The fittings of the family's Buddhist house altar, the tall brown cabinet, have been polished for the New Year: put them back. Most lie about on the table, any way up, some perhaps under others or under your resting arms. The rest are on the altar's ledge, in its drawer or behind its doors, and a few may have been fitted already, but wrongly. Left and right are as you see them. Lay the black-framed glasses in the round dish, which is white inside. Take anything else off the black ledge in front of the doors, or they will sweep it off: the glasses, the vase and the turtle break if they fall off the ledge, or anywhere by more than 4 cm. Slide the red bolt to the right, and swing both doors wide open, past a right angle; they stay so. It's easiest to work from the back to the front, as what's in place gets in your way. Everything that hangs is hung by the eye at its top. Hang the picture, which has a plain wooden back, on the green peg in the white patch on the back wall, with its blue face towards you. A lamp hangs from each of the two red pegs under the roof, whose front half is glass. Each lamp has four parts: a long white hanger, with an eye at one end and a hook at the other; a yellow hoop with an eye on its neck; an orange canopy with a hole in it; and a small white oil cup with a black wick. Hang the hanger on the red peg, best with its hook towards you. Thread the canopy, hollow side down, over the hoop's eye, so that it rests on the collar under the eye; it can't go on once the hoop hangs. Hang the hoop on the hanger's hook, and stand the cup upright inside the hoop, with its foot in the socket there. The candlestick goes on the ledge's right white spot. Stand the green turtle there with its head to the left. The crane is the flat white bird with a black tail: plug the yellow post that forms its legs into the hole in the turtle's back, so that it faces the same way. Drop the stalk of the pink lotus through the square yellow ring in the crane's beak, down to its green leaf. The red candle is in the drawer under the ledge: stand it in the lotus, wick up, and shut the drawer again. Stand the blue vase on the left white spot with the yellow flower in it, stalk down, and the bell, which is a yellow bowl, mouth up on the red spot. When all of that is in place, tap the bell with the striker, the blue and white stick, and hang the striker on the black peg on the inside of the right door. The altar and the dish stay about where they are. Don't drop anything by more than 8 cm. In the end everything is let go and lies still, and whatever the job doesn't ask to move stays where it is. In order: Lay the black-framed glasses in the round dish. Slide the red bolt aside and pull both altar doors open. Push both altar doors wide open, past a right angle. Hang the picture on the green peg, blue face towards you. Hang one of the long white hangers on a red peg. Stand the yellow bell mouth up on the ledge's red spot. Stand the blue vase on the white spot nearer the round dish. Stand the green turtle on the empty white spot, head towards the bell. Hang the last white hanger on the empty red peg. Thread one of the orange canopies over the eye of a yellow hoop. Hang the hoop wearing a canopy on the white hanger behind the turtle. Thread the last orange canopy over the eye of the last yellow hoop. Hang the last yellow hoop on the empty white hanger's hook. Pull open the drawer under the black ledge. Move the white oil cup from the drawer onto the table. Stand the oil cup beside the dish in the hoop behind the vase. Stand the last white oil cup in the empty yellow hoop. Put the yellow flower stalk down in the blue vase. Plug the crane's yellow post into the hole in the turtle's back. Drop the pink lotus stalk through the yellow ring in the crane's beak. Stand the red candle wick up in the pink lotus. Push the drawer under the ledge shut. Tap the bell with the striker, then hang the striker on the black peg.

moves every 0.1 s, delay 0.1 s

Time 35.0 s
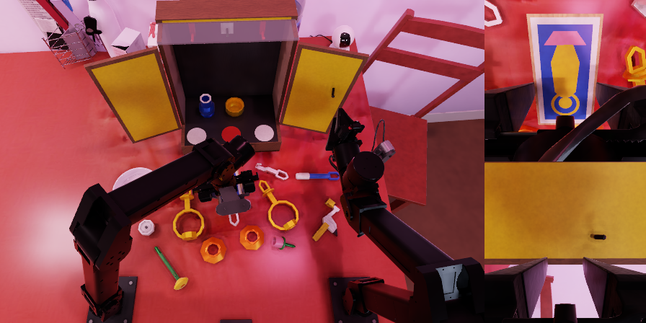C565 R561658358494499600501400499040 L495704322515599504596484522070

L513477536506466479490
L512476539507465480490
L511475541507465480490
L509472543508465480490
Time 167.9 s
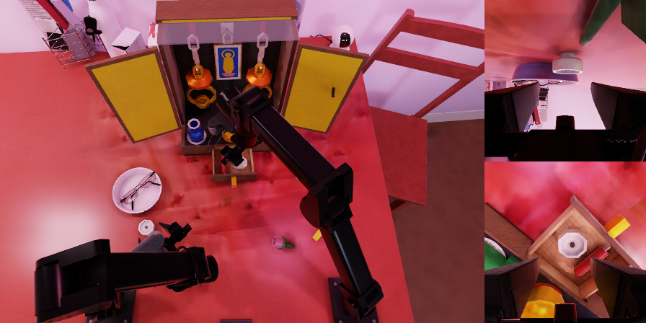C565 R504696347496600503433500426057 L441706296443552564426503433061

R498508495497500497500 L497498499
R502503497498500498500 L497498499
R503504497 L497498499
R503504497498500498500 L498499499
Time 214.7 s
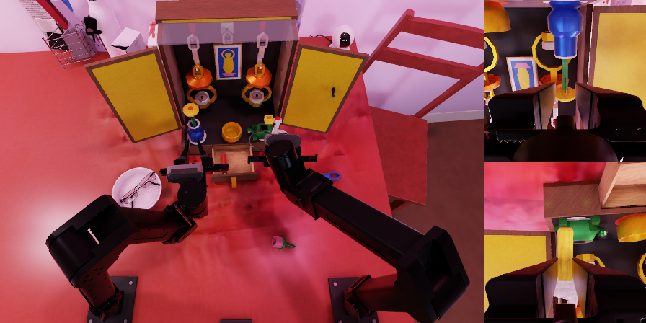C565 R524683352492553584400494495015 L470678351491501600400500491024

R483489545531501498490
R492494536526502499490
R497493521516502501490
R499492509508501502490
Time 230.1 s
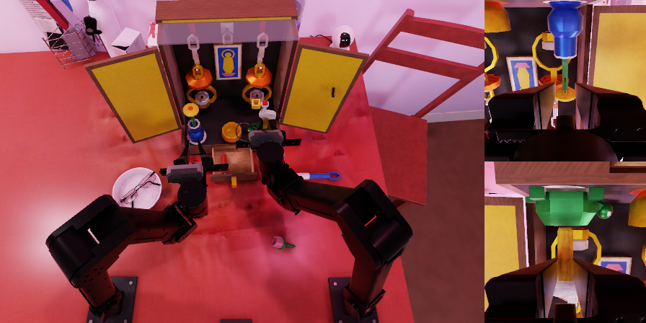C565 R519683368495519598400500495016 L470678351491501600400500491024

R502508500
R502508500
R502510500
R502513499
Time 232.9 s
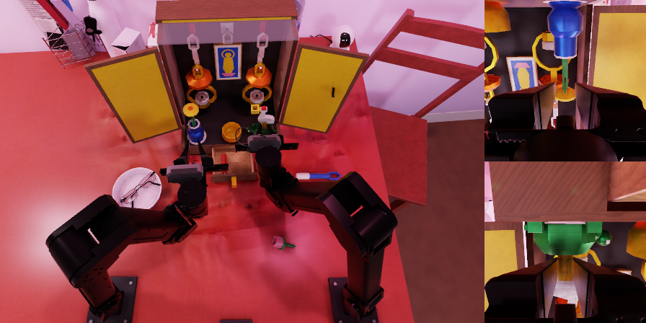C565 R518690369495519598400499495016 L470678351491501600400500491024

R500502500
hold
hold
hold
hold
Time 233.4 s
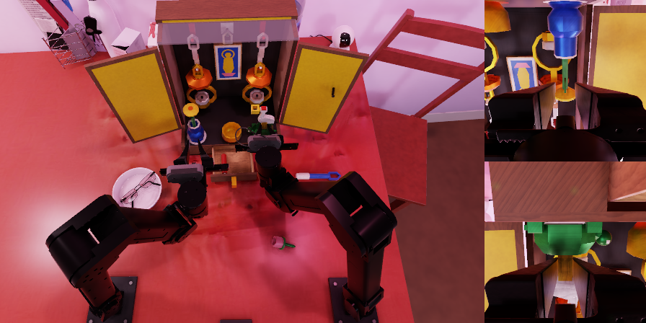C565 R518690369495518598400499495016 L470678351491501600400500491024

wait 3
R500501499499500499516
R500501499499500499516
R500501500499500499512
hold
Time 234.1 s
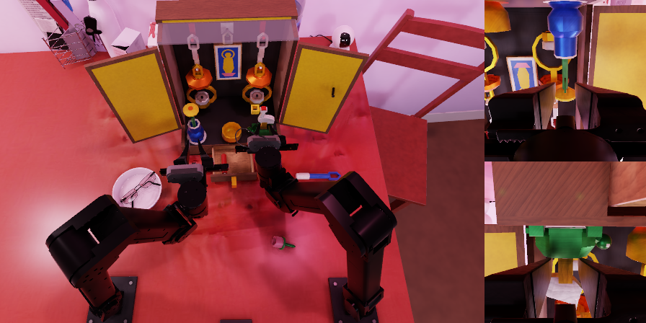C565 R518691369495519598400500495029 L470678351491501600400500491024

R500498500
R500498500
R500498500
R500498500 L502498500497502507509
R500498500 L504497501494504514509
R500498500 L507498502490508525505
R500498500 L508502502486510532500
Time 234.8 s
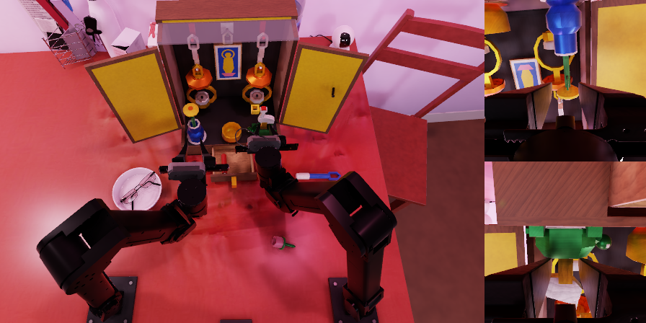C565 R518691369495520598400500495030 L471677351493504600401489494032

R500496487 L509506502485512536500
R501494474 L508510502485513536500
R501492465497497496520 L507512501485514536500
R501492463495494492520 L507511500485515535500
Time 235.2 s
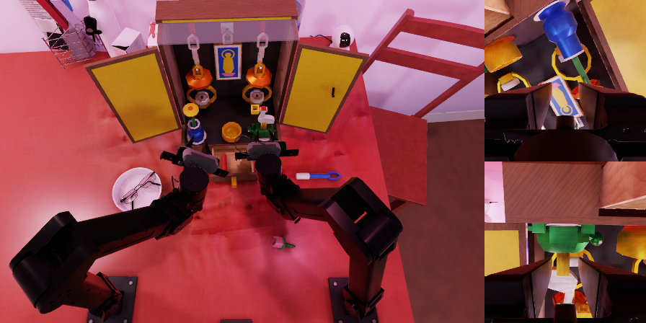C565 R518690362493521597400502493034 L474678352503521598414450514032

R499497463489487484511 L507511499485516534500
R498504462483481478500 L507512498485518534500
R498511458479476478500 L506512497486519533500
R499516452478474479500 L505511496486521532500
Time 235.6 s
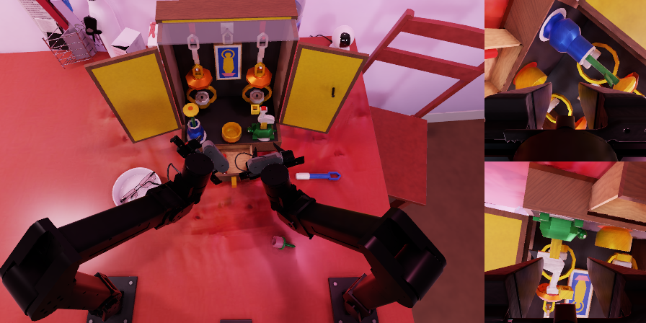C565 R518688350484534593404516478049 L477682352508540591442427537032

R503519445477473483500 L504510496486522531500
R506518441476473485500 L504511495486523530500
R508517439477473489500 L503512493485525529500
R509516438477474491500 L502511492485526528500
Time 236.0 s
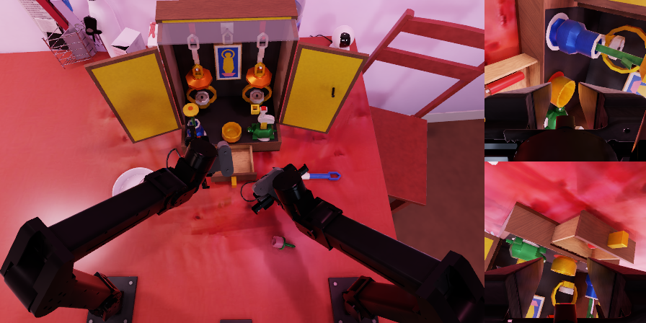C565 R519693331467563571422524442049 L478685350512559580485421560032

R511514438479475494500 L502510492486527527500
R512512437480476496500 L502510491486528526500
R513513438482475497500 L500510490486529524500
R513514438483473498500 L499510490485530523500
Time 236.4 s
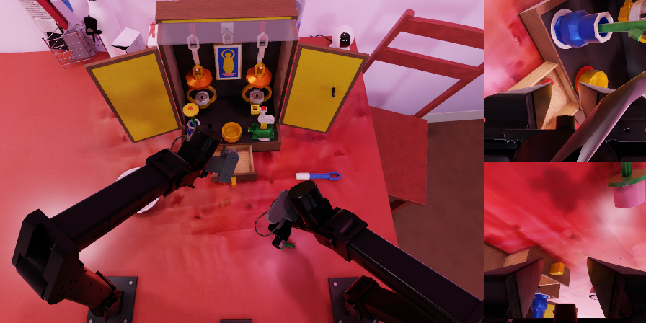C565 R524698305455582534450508414049 L479688348512578562537439570032

R512517453490475498500 L498510490485531522500
R509519468497477499500 L498510489485532521500
R504511486501486500500 L497510489486533520500
R500501495501494501500 L496510489486534519500
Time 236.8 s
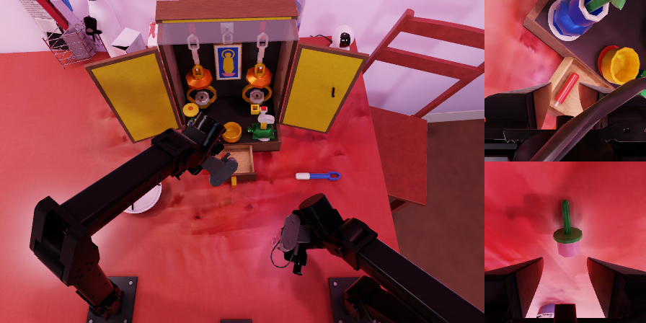C565 R529705289452587510477498403049 L478691346509590543575466557032

R498496500 L494510490486535518500
R498497501 L493511490486535518500
R498497500 L493510491488530515500
R498497500 L494508492489525512500
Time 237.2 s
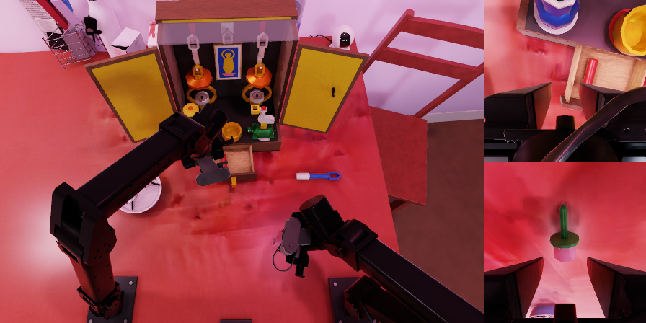C565 R529706288452587509480499402049 L477694344502596527597491524032

R498496500 L496505494493514506500
R498496500 L498503495496506502500
R498497500 L499502495497502501500
R498497500 L499502496
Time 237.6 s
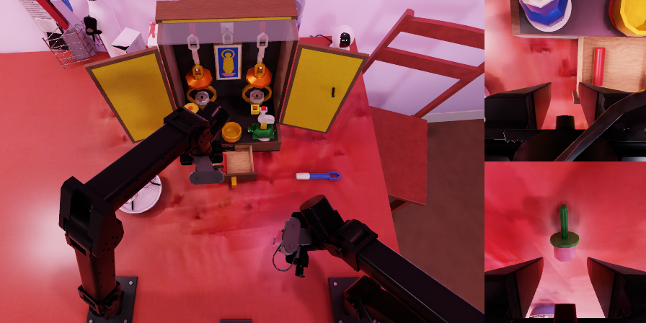C565 R529706288451587509480499402049 L476695343499598521600499509032

R498497500 L499502496
R498497500 L499502497
R498497500 L499502496
R498497501 L499502496
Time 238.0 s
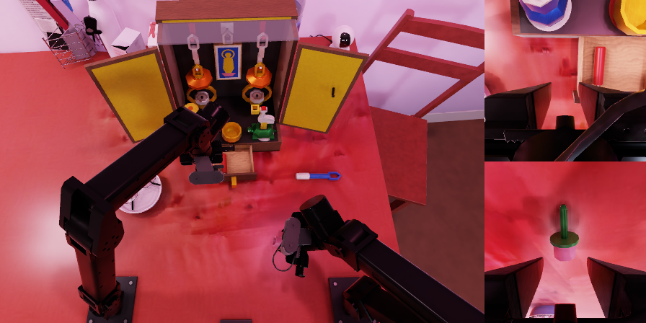C565 R529706288451587509480499402049 L476695343499598521600499508032

R499498501 L499502496
R499498501 L499502496
L499502497
L499502497
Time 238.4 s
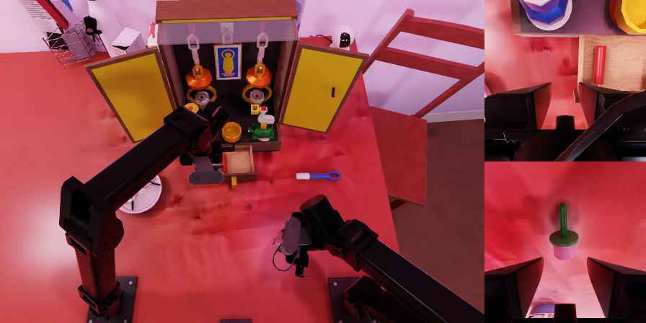C565 R529706288451587509480499402049 L475695343498598520600500508032

hold
hold
hold
hold
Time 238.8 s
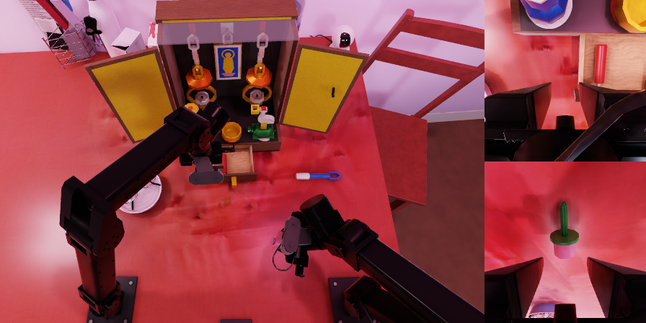C565 R528705288450586509480499402049 L475695342498598519600500508032

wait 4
L512505502
L524509503
L532513504
L532513504
L523513504
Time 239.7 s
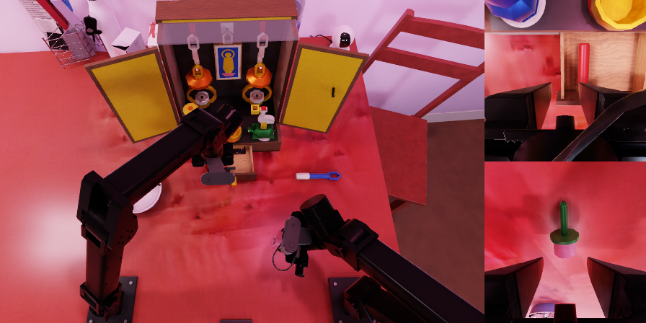C565 R528705288450586509480499402049 L484699343499598518600500507032

L516514503
R496510500 L509519505
R493520501 L505525507
R493523502 L502524506
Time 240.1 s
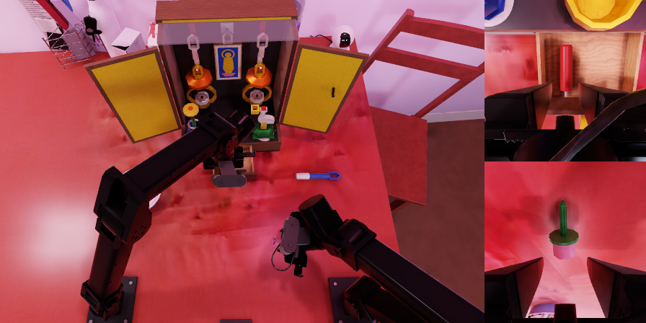C565 R527707288450586508480498402049 L489706344498598517600500507032

R493519504 L501521505
R496511504 L501511505
R499505503 L501504504
R501502502 L501501503
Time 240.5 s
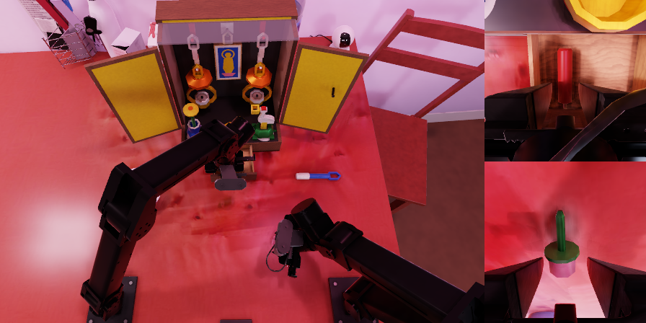C565 R525713288450586508481498402049 L489713344498598518600500507032

R502503501 L500500502
R503503501501500499460 L500500502501500500468
R503503501501500499460 L500500502501500500468
R502503501501500499465 L500500502501500500482
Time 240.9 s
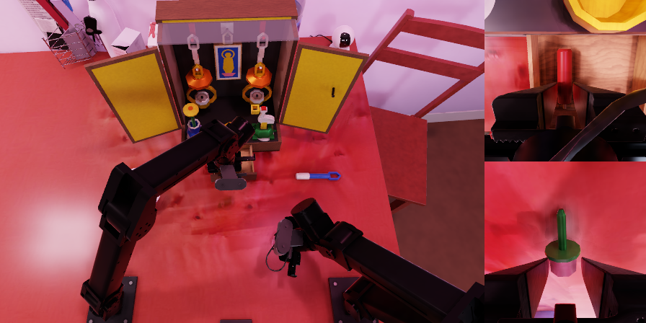C565 R525712289449586508480498402032 L490713345499598518600500507017

R502503500501500499474 L500500502501500500486
R502503500501500499474 L500500502501500500486
R502503500501500499474 L500500502501500500486
R502485500 L500489501
R502468500 L500478501
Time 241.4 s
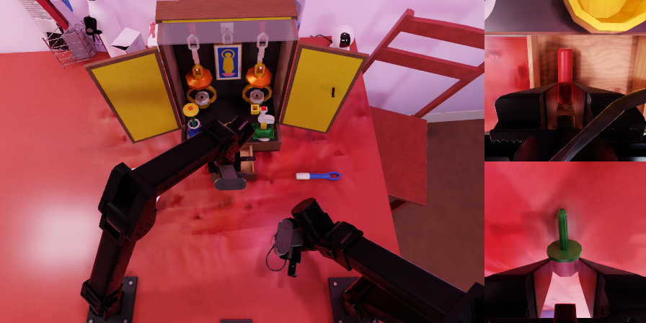C565 R525712289449586509480498402027 L490713345499598518600500507015

R502474500 L500476501
R503492498 L500481500
R504502498 L499489499
L499490499
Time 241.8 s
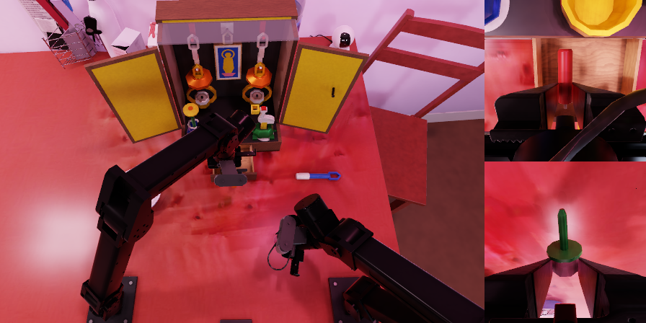C565 R525704289450586509480499402027 L490706345499598518600500507015

L500490500
L500489501
L500490501
L499493500
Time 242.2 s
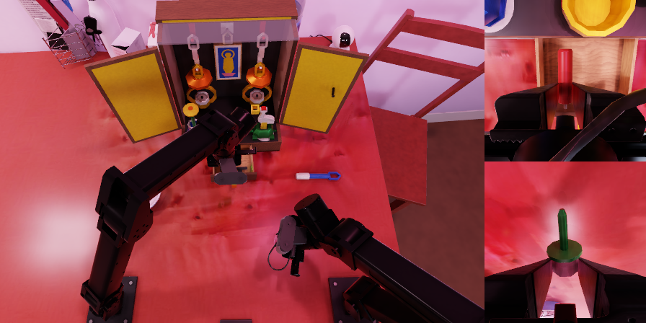C565 R525705289450586509481499402027 L490703345499598518600500507015

L499496500
L499497500
L500497500
L500497501
L500498501
L500498501
L500498501
L500498501
L500498501
hold
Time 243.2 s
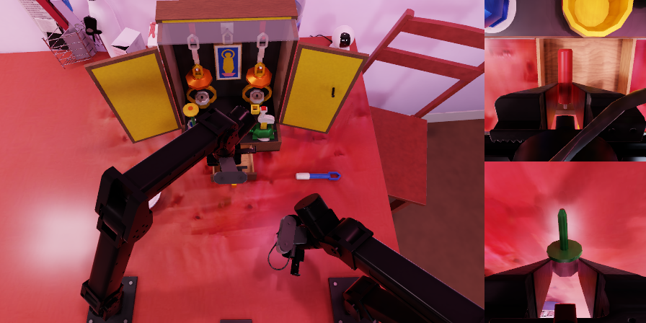C565 R526705289450586509480499402027 L490702345499598518600500507015

hold
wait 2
R495491508504507500490 L498492499499494495490
R491482516508513500490 L495484499497488491490
R485472534514519502490 L492480496494479484490
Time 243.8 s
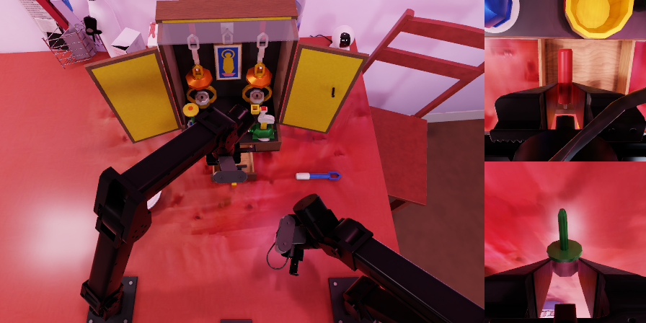C565 R525703290451586514477502403027 L489700345501598518599497511015

R482468547519522504490 L491481493491474479490
R481465553521522506490 L494484493490473476490
R481464554521521507490 L497486494490473475490
R483462553521520508490 L500487494490474474490
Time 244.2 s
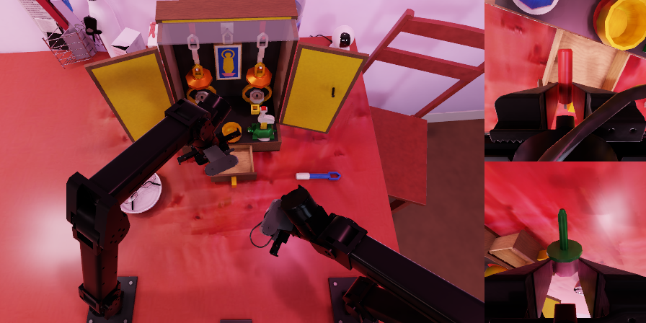C565 R518692306456578544454522414027 L485693343520597512588477542015

R483460552521520509490 L500486495490474473490
R485457552522520511490 L500484496490475472490
R486455552522520512490 L500483496490475471490
R488454550522521513490 L500480497490476470490
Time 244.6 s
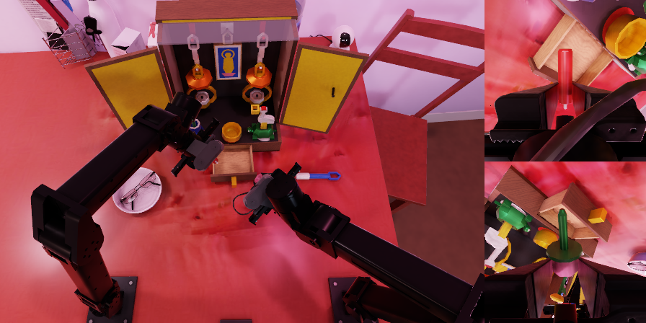C565 R513680323462562568436535432027 L483689341542590511563462567015

R490453550523522514490 L499478497490476470490
R494453549523524516490 L496476498489477470490
R497452549524525518490 L494474497489477470490
R501456546525526521490 L492472497489478470490
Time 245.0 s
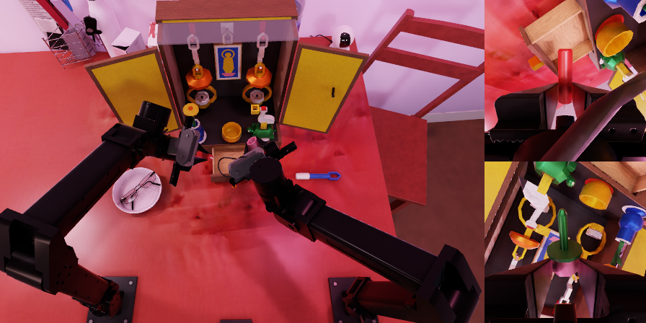C565 R508663344478532592414539466027 L480682339568570520519457588015

R506460545525527522490 L491469496489478470490
R511472542524527523490 L488465497489479469490
R515480539524527524490 L486463498488479469490
R513494532521518520490 L484459499488480469490
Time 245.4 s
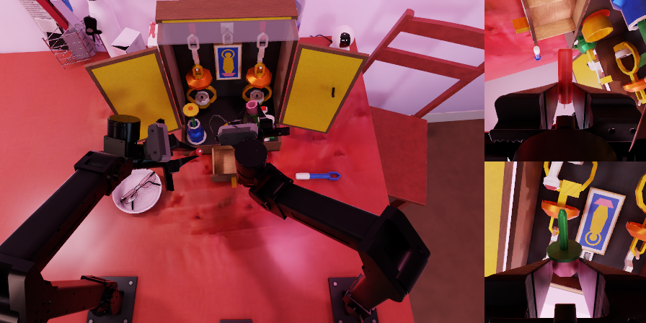C565 R509652362507500600402520506027 L474672337581547534478470593015

R510503527519510516490 L483456500488480469490
R505502515512504509490 L485460500491483474490
R502500504506502504490 L488466501493487478490
R499497499 L493480501496493487490
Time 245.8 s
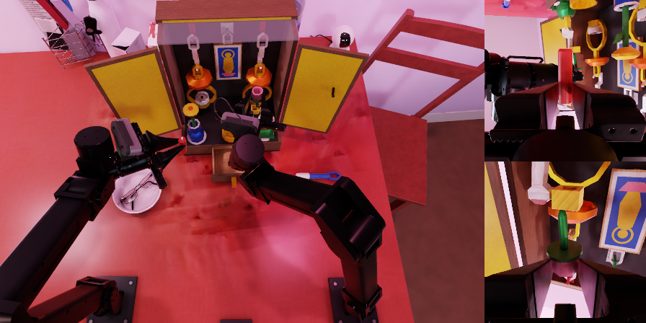C565 R512652371521484596402501522027 L468658337583524550450495586016

L497490502499497494490
R499504500 L500496501
R499504500 L500497500
R499504500 L500497500
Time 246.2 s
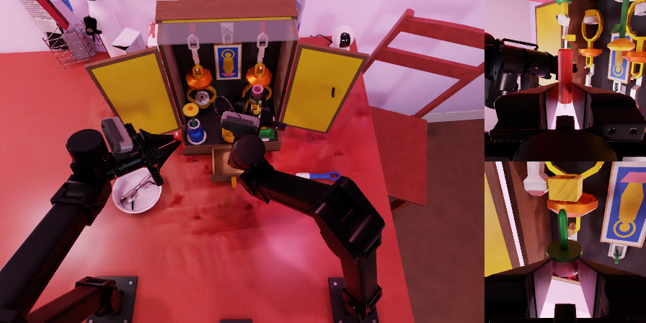C565 R512651371522482596402499522027 L467655337583520553446502584016

R499504499 L500497500
R499504499 L500497501
R499503499 L500496500
R499503500 L500496500
R499503500 L500496500
R499502500 L500497501
L500497501
L500496500
L500496500
L500497500
L500497500
L500497500
L500497501
L500496501
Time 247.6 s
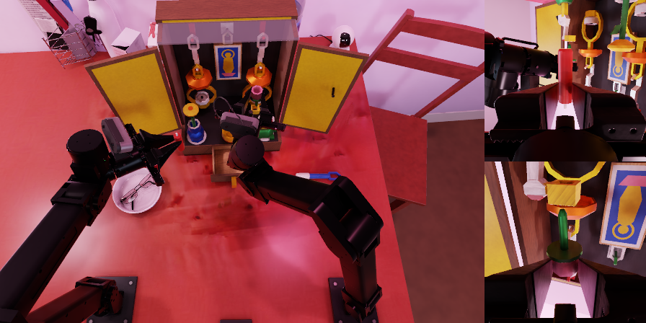C565 R512652371522482596402499522027 L467655337583520553446502584016

L500497500
L500497500
L500498500
L500498500
L500497500
L500497501
R500503499500500502490 L500498501
R500506499499500504490 L500497500
R500508499500500503490 L500497500
R501510500 L500497500
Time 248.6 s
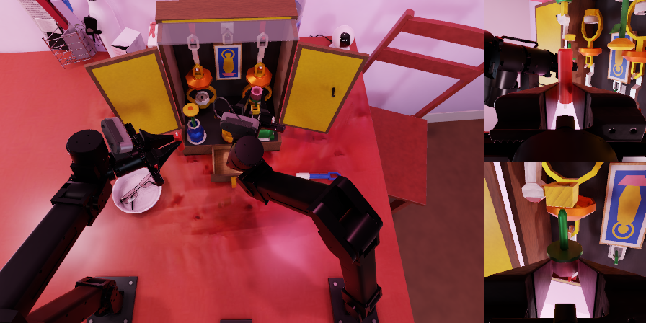C565 R512652370522483596403497522027 L467655337583519553446502584016

R501508500 L500498501
R501507499 L500498501
R501508499 L500497500
R500509500 L500497500
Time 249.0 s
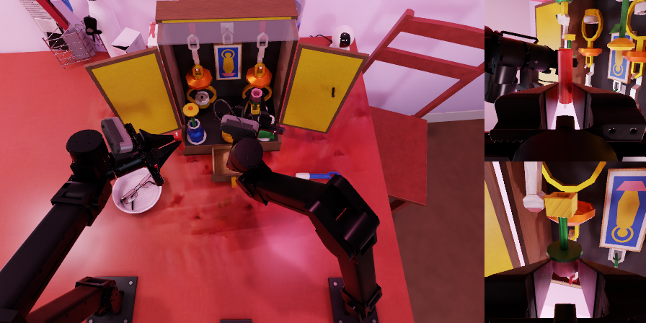C565 R512655370522483596403496522027 L467655337583519553446502584016

R500509500 L500497500
R501509500 L500498500
R501508500 L500498501
R500509499 L500498501
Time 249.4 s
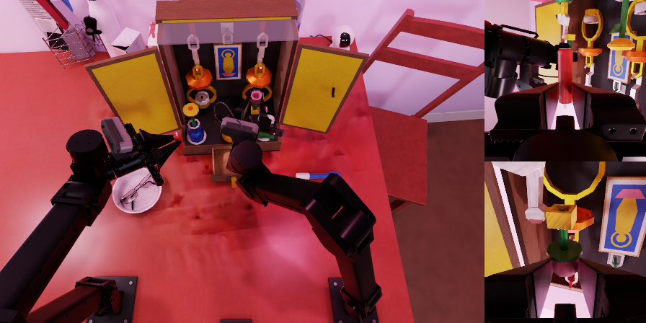C565 R511657370522483596403496522027 L467655337583519553446502584016

R501509500 L500497500
R501509500 L500497500
R501509500 L500497500
R501509499 L500498500
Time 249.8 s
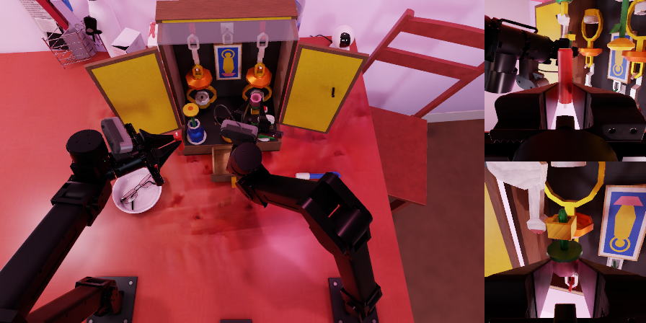C565 R511660370522483596403496522027 L467655337583519553446502584016

R501509499 L500498501
R501509500 L500498501
R500509500 L500497500
R501509500 L500497500
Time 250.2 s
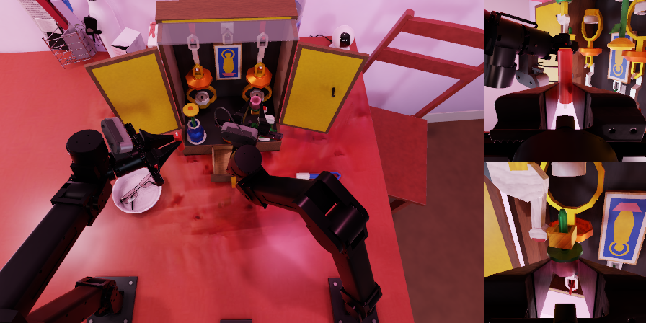C565 R511662370522483596403496522027 L467655337583519553446502584016

R501506499 L500497500
R501503499 L500498500
R501502500 L500498501
R501503500 L500498501
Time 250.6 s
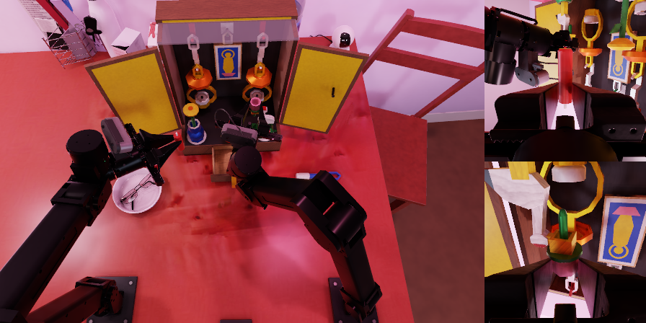C565 R511663370522483596403496522027 L467655337583519553446502584016

R501503500 L500497500
R501503500 L500497500
R501502500 L500497500
R501502500 L500497500
R501502500 L500498500
R501502500 L500498501
R501502500 L500498501
L500497500
L500497500
L500497500
L500498500
L500498501
L500498501
L500497500
L500497500
L500497500
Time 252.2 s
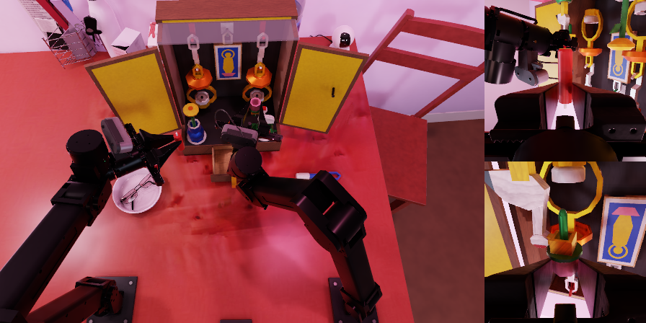C565 R511664370522482596402496521027 L467655337583519553446502584016

L500498500
L500498501
L500498501
L500497500
L500497500
R500501500499500500516 L500497500
R500500500499500500516 L500498500
R500500500500500501513 L500498500
R499495499502499502500 L500498501
R498494499502499502500 L500498501
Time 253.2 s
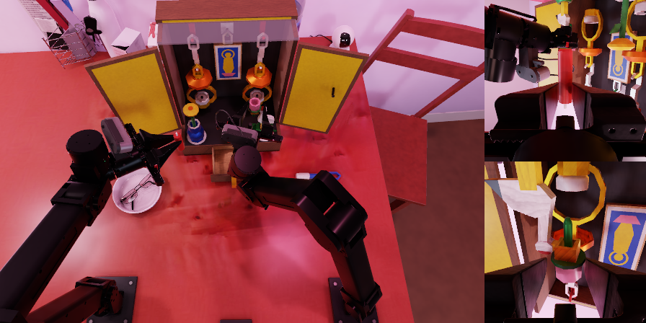C565 R512666371523485596403498523041 L467655337583519553446502584016

R498493499503499502500 L500497500
R498493499503499502500 L500497500
R495495487503499502500 L500497500
R492498474502499502500 L500498500
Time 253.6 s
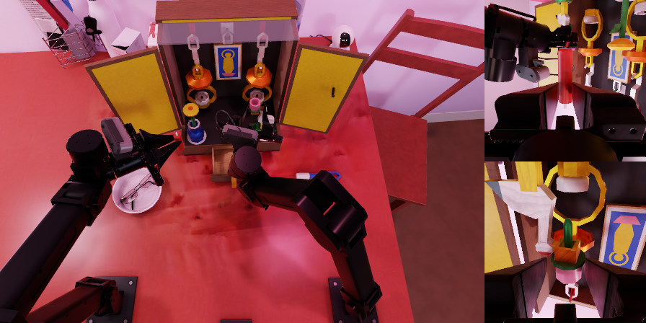C565 R512666370523485596403498523041 L467655337583519553446502584016

R491504465500499503495 L500498501
R492507462499498504495 L500498501
R492518461493494504500 L500497500
R488526459488490504500 L500497500
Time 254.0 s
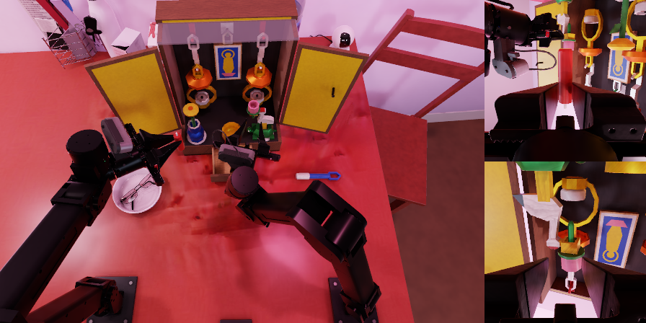C565 R510671359522489597403500522037 L467655337583519553446502584016

R480529459484485501500 L500497500
R475531459482483499500 L500498500
R473533459480481499500 L507493509
R475535459479482500500 L515488517
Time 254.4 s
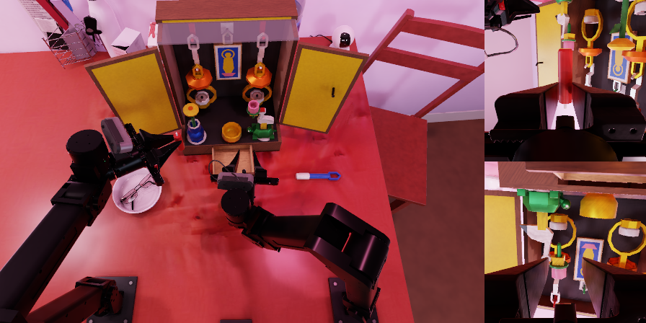C565 R505684341505512599400506504037 L467655338583519553446502584016

R480539460477486501500 L526483529
R484542462475490502500 L533482536
R487542480478499506500 L539484538502500498490
R488540499483507510500 L541486537502500498490
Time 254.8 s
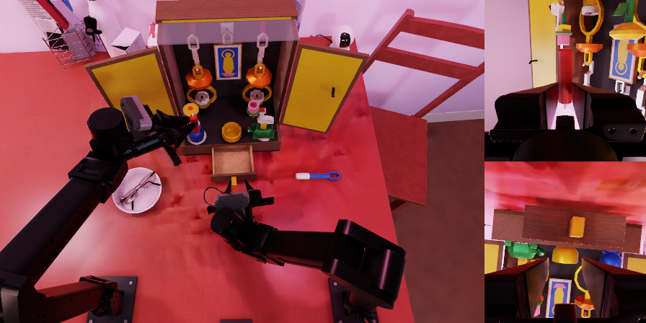C565 R500700327492541591401508487037 L478651349583520552447502584016

R489525518491507509500 L544489534502499498490
R492511528497503506500 L546491532503499497490
R490497534501500506500 L548495529502499497490
R488493536502498505500 L549497527502499497490
